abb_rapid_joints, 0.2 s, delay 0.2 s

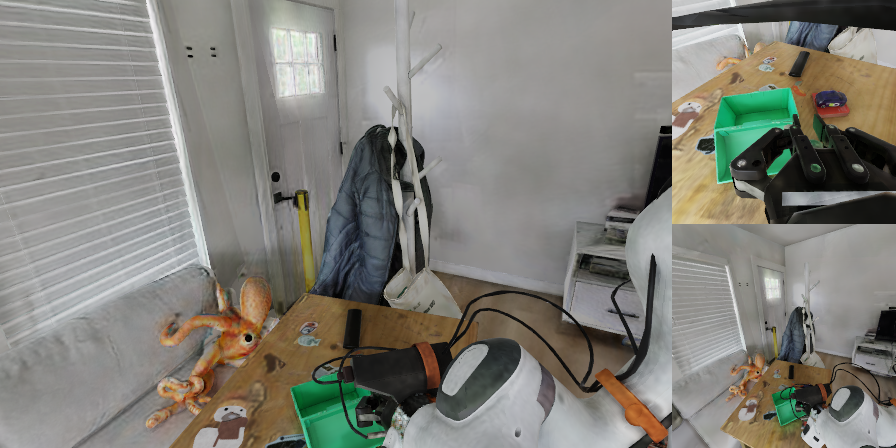R joints 8 -14 30 -148 -67 122 -48, 461 122 86, 62 -61 -49, -72 -69 -5, 26. Camera 250 569 597, 50 -79 -36, -86 -51 -6
MoveAbsJ [7.9,-13.7,29.8,-147.6,-67.4,121.7,-48.1], vmax, fine, tool0;
g_MoveTo 25.8;

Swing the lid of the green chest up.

MoveAbsJ [8.1,-16.8,28.5,-150.9,-71.7,128.1,-49.3], vmax, fine, tool0;
g_MoveTo 26.1;
